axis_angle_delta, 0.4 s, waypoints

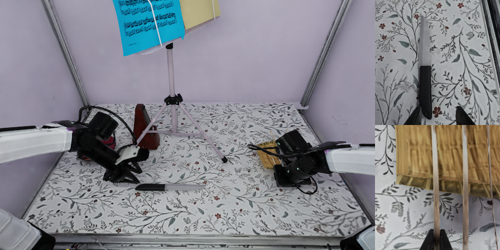R 258 -304 37, 37 0 -93, 2 -100 1, 4. L 223 183 111, -2 -65 -76, -100 3 0, 37. Camera -177 8 663, 76 2 -65, 2 -100 -2

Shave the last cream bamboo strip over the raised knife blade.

right position: -0.2 -0.2 -0.2; rotation: -0.78 0.60 -0.16 0.3; gripper: 1.7
left position: 0.0 0.0 0.0; gripper: 3.8
